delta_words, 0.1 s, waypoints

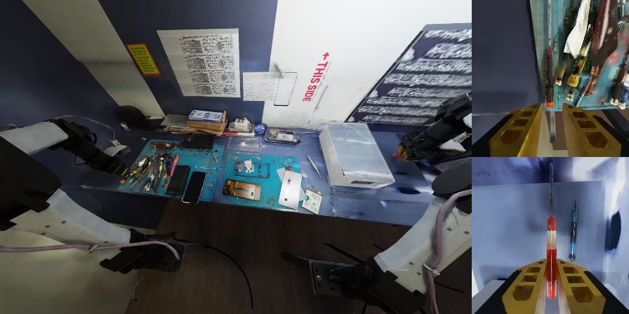R 646 478 281, 24 97 2, -13 5 -99, 9. L -538 497 251, 0 100 -5, 98 -1 -22, 24. Camera 554, -5 85 53, 100 5 0

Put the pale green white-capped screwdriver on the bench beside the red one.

R left 1 down 29 near 1 ccw 1 tipleft 1 close 9 L left 3 down 19 near 8 tipaway 0 close 1
